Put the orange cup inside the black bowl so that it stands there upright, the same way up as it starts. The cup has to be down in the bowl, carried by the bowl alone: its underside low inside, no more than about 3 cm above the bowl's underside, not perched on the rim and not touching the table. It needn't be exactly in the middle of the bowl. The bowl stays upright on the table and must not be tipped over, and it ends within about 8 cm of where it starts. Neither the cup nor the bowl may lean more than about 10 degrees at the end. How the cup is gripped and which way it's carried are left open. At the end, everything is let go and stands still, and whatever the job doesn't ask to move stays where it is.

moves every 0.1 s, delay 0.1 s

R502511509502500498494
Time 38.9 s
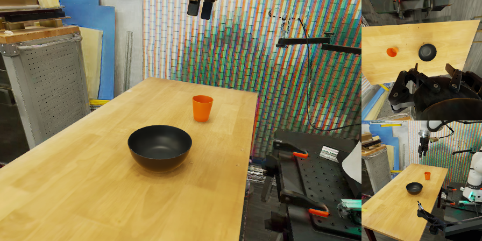C527 R510511393488599492461488409087e632426363

R505521519503500497494
R507531528504500496490
R508537535505500496495
R507538537505500497500
R507538537505499497494
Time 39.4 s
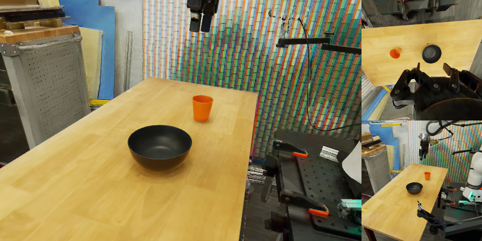C527 R512518398492599495460492409076e629426364

R507537536505499497494
R508536535505499497500
R508536535505499497494
R508537535505498497494
R507536535505498497500
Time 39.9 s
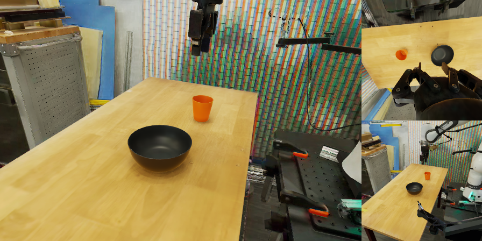C527 R515534411496600500459499409066e621426367

R507537535505498497495
R507538535505499497495
R507538535504499497500
R507539534504499497494
R507539534504499497494
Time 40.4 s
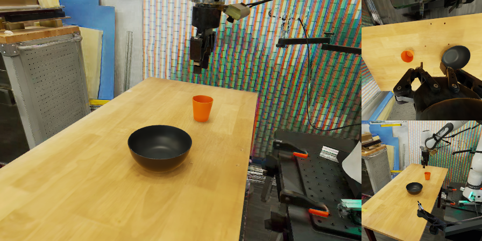C527 R517548422500600505459505409058e612427372

R506539534505498497500
R506539533505498497496
R505537531504499497500
R504533528504499497500
R502527525503499498500
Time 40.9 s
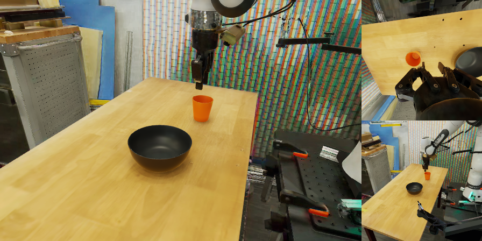C527 R520563432504599509460510409048e602430378

R500521522
R498517519
R498513517
R498510516
R498508515
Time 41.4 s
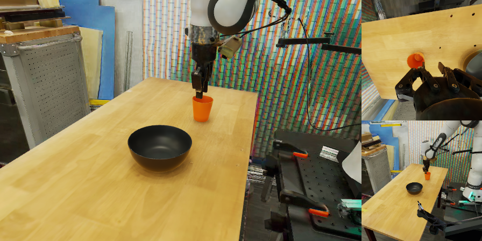C527 R521571437506599510460512409048e596433381

R499508514
R499507514
R499508514
R499506513
R498503511
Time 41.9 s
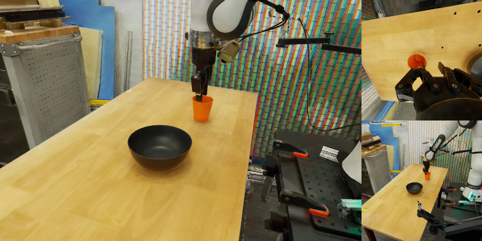C527 R522575439506599510460512409048e594434383

R498501510
R498499509
R498499509
R498499509
R499499507
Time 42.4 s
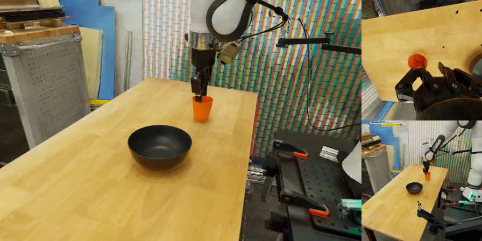C527 R521575439506599511460512409048e593435384

R499500505
R500500502
hold
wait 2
R499510502
R499520505
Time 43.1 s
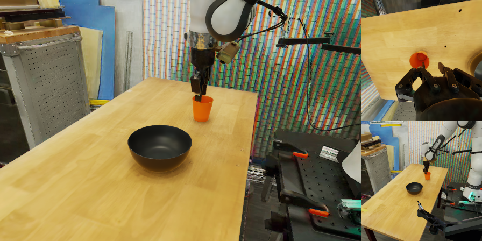C527 R521575441505599512461513409048e592435384

R499529506
R500534507
R500530507
R500525506
R499514504500500500460
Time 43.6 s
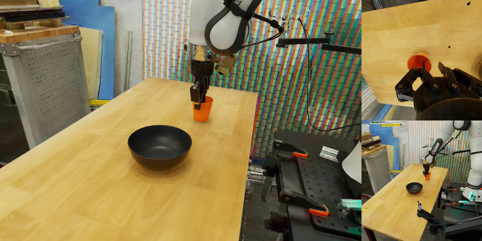C527 R521585443505599512461513409048e587439388

R498506503500500500460
R498501501500500500460
R499498501500501500465
R500498500500501500475
R501499499500501500485
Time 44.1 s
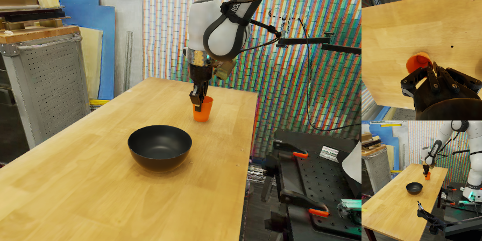C527 R521588444505599512461513409010e584441389

R501499499500501500494
R501499499500501500494
R501499499500501500495
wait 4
R501487499
R501475499
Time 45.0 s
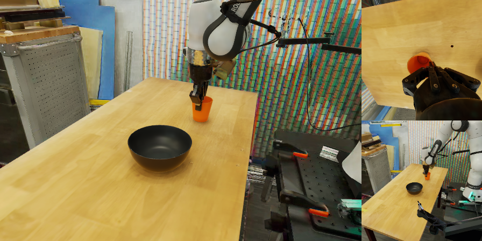C527 R521588444505599512461513409006e585440389

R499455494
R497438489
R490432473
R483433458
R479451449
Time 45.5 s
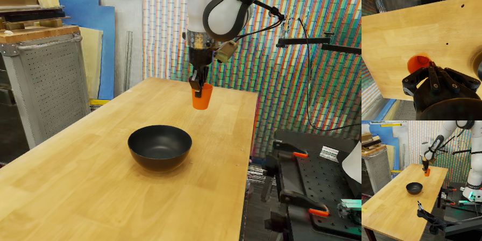C527 R519572443505599513460514409005e592435384

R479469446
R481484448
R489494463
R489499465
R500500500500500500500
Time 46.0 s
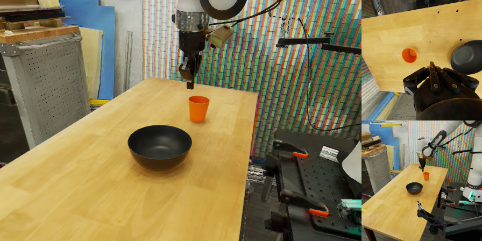C527 R510562426504599512460513409000e598431377

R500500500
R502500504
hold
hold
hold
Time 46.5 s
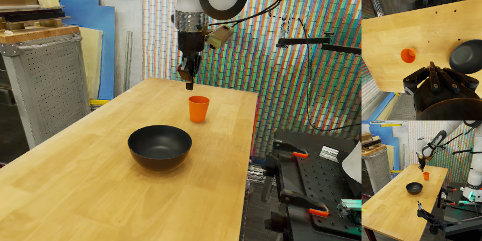C527 R510562425504599512459513410000e598431377

R503507507500499500540
R507514516500499500540
R511522525500499500540
R514529532500499500535
R514534534500498499526
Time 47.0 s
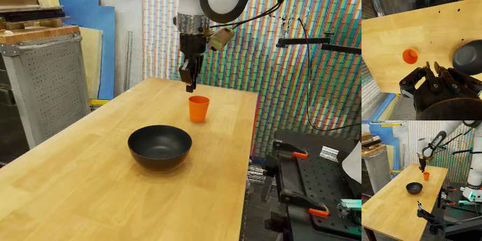C527 R512564429505599512459513410027e597432378

R513536533500498499516
R509540527500498500507
R506542523
R502542516
R500541512500498499500
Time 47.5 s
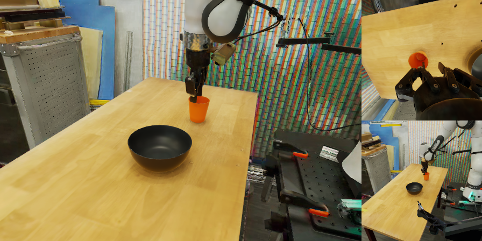C527 R517577439505599512459513410048e590436384

R498534509
R496527508
R495517508500499500460
R495510508500499501460
R495505507500499501460
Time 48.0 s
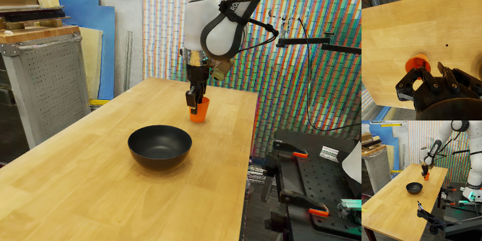C527 R518587440506599512460513409040e584441388

R496502506500499501465
R496502505500499501475
R497502504500499501485
R497503503500499500494
R498503502500500500494
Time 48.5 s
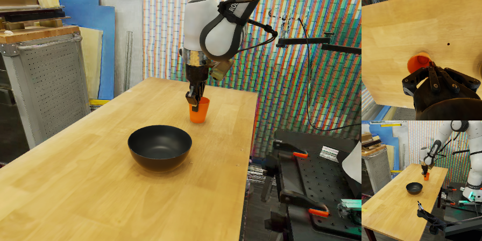C527 R518587442506599512460513409006e583441388

R498503501500500500495
R499503500
R500503500
R500503500
R500503500
R500491499
R500479499
R499459495
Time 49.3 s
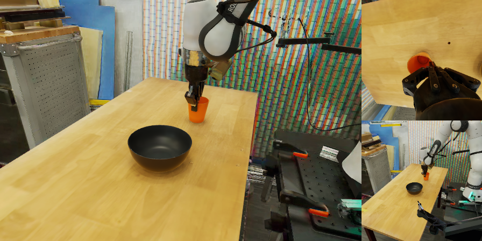C527 R517587442505599512460513409006e583441389

R499440490
R494430474
R489427458
R486443446
R486460442
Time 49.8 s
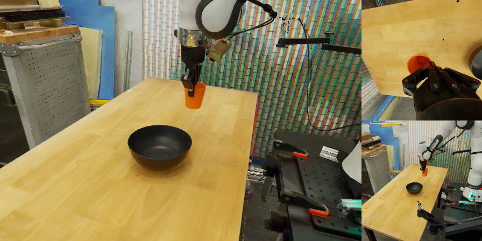C527 R513573441505599513462514409006e590436384

R489474443498503499495
R491486446498503499495
R491491448499503499495
R491493448499504499495
R491493448499504498495
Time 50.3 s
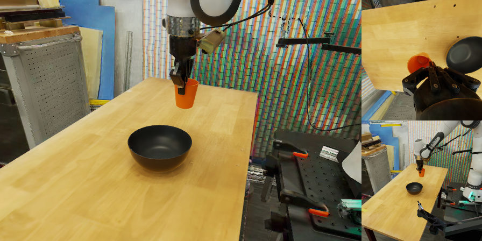C527 R503565420504599513463513408006e593433377

R490493448500504498495
R489493450500503498495
R487494452500503498495
R486494453500503498495
R484495454500503498495
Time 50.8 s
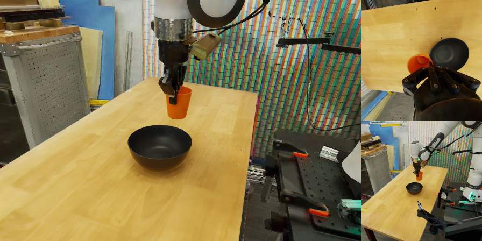C527 R498565402504599512463512408006e591433373

R483496454500503498495
R484497457501504498495
R486497461501504498495
R489497468501503498495
R492496475501503498495
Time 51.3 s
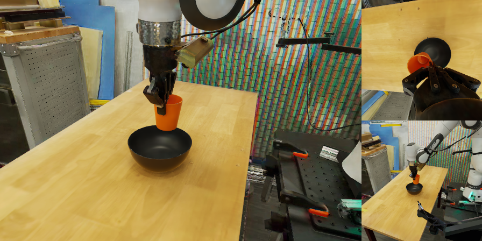C527 R491565386503599511462511408006e588435370

R495496480501503497495
R497495484501503497495
R498495486501503498495
R499494487501503498495
R500494487501503498495
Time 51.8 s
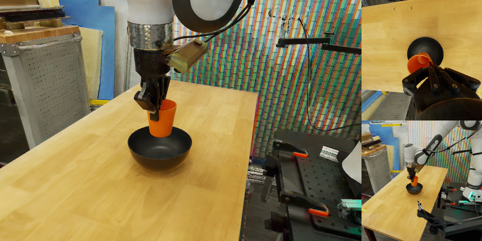C527 R487566379503599511462511408006e585436369

R500494487502503498495
R500494487502503498495
R501494489502503498495
R503494493502503498495
R504494496502503497495
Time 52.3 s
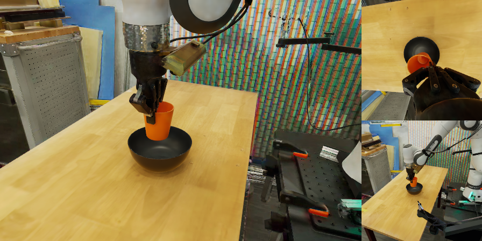C527 R486566375503599511462511408006e584437368

R505494497502502497495
R505494498502502498495
R505494497502502498495
R504494498
R503495499
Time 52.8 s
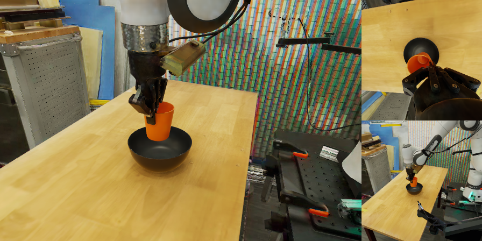C527 R486566375505599511461512409006e584437368

R503496500
R503497501
R503497501
R502497501
R502498501
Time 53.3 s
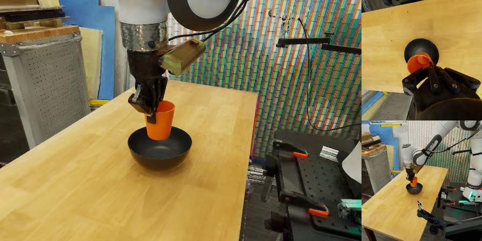C527 R486565374506599512460514409006e584437368

R502499501
R502501500
R503501500
R502501500
hold
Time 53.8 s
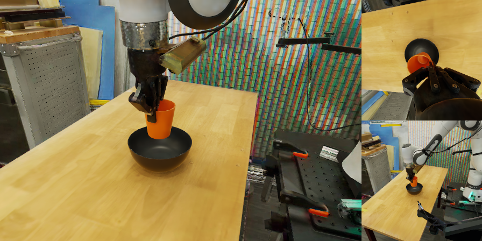C527 R487564375506599512460514409006e585436368

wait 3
R498510504
R497520508
R496533510
R494544510
R492547508
